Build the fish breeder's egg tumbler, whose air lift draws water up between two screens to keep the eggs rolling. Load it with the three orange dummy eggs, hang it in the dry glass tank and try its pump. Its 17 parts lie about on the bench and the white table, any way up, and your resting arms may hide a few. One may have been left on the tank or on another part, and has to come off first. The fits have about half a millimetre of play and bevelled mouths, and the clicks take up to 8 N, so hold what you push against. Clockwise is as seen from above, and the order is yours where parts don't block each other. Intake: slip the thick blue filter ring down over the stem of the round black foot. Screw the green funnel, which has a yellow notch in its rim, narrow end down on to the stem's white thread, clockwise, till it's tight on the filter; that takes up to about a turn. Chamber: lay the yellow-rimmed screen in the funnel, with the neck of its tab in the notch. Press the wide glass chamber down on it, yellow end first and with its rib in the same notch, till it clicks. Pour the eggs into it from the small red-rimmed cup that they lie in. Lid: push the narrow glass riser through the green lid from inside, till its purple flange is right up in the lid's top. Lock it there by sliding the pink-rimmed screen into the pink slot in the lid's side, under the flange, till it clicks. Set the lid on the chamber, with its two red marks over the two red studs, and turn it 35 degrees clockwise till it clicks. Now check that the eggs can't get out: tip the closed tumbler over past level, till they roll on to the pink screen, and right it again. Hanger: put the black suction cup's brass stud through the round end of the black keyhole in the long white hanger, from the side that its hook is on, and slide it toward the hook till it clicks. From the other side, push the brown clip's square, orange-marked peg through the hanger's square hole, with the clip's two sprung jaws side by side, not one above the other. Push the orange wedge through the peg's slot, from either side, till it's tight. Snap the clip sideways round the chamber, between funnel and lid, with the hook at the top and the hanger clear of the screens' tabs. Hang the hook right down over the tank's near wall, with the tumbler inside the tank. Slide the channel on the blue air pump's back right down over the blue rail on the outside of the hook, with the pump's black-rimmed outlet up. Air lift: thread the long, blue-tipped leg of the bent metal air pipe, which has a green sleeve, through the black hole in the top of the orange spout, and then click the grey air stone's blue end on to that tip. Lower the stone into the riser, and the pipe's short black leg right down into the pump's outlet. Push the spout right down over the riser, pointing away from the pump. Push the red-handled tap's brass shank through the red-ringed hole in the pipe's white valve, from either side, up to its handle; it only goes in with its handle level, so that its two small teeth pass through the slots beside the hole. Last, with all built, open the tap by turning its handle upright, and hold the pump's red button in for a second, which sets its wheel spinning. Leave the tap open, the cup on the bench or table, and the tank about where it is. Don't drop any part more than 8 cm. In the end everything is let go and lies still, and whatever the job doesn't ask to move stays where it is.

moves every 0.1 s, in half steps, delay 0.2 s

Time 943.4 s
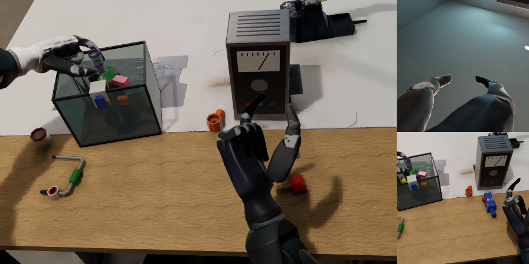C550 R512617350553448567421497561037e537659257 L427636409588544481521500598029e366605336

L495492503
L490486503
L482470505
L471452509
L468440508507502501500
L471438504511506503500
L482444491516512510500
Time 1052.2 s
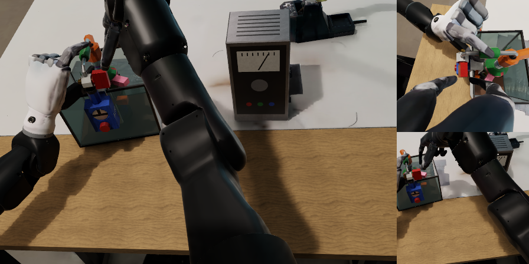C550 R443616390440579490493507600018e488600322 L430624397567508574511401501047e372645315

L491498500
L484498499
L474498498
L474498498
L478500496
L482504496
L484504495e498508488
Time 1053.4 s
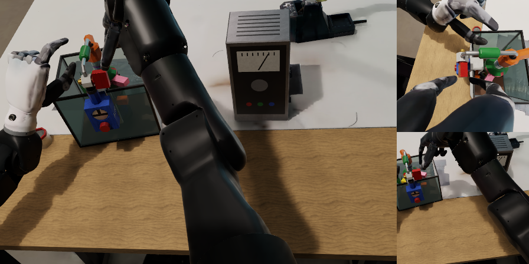C550 R443616390440579490493507600018e488600322 L422621397567506574510400500047e368644313

L499506498
L501508497
L501508497
L501506497
L501504497
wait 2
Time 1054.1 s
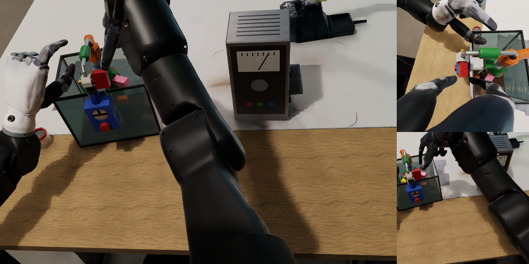C550 R443616390440579490493507600018e488601322 L421622397567507574510400500047e368644313

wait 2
R506502499504500495500
R510506497508498494500
R522514495515494490500
R535524493519490485500
R541530492523488483500
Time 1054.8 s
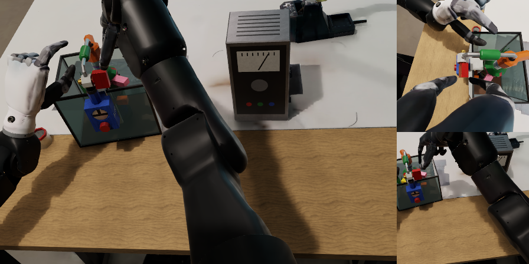C550 R443615389442581494490501600018e490604321 L421622397567507574510401500047e368644313

R541532492525490482500
R536534490526490480496
R531536490526488480500
R527534491526488482500
R528532492526488482500
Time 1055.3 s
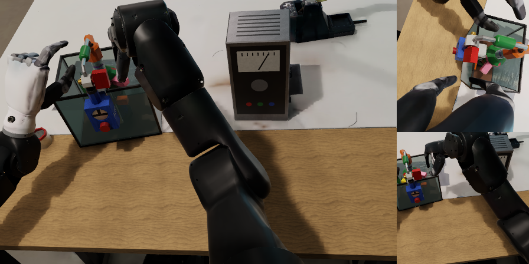C550 R449619386455589506479483596018e495615319 L421622397567507574510401500047e368644313

R523532492526488480500
R521532493527488479500
R518532491528488481500
R518534491526488482500
R513534491526488480495
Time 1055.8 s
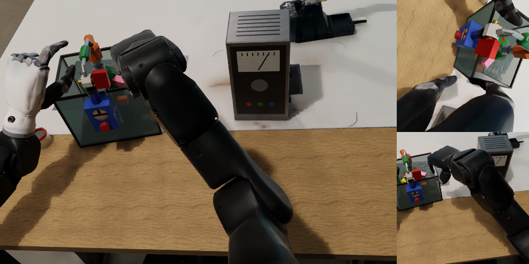C550 R452625383469592526462463585018e503626314 L421622397567507574510401500047e368644313

R513532491526488480495e540528481
R509532491526488480500e540526481
R512530493527488479500
R508530494526488480500
R503532494526488480500
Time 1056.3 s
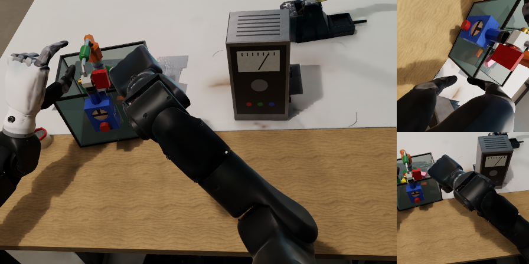C550 R452631380480587545446452569014e510634309 L421622397567507574510401500047e368644313

R501532493526488480500
R497532490526486480500
R495532491526486480500
R494532492526486480500
R492532493526488480495
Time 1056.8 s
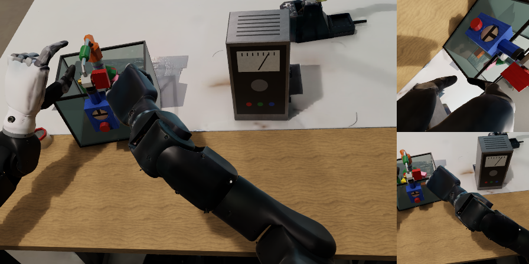C550 R451637378487576563431447549014e515639304 L421622397567507574510401500047e368644313

R490532494526488480495
R487534493526488480500
R486532494526488480500
R483532493526486480496
R479530495526486480500
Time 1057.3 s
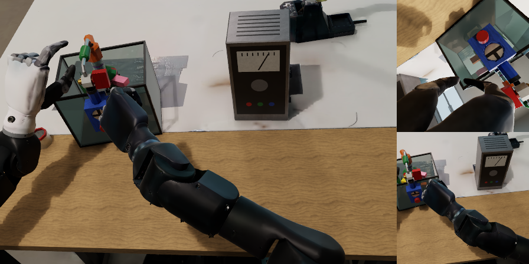C550 R446643376490560579418450527005e517641301 L421622397567507574510401500047e368644313

R478530496526488480500
R475528495526488480500
R466528495524488481500
R464526496523488483500e471514488
R471518497517490489500e475516486
